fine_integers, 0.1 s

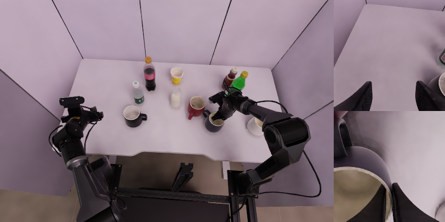R 299 -228 79, 15 -10 -98, 48 -86 16, 5. L 210 367 243, 73 15 -66, 19 -98 -1, 49. Camera -125 46 925, 46 0 -89, 5 -100 2
29940,-22835,7865,29058,7579,1904,509,21016,36678,24324,-27775,-2634,-12494,4934

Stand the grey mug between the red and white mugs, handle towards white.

30195,-22968,7582,29023,7577,1908,0,21011,36677,24311,-27796,-2633,-12468,5007
